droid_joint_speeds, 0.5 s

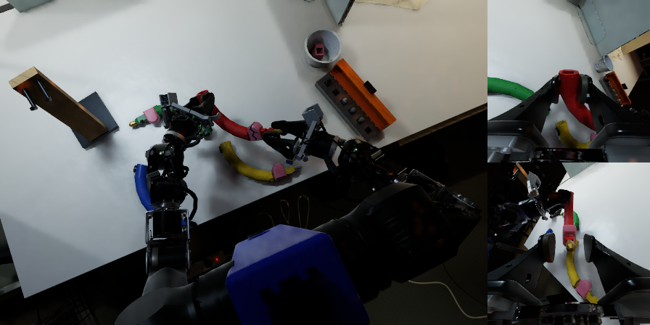R joints -15 39 -20 92 59 26 1, 246 -129 150, 69 67 -27, 43 -68 -59, 47. L joints -18 -5 23 68 -45 -12 30, 391 -14 128, 61 -65 -44, -38 -73 56, 30. Camera 93 12 919, 14 -6 -99, -41 -91 0

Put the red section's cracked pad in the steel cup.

[0.15, -0.16, -0.08, -0.13, -0.09, -0.03, -0.03, 0.44, 0.00, 0.00, 0.00, 0.00, 0.00, 0.00, 0.01, 1.00]
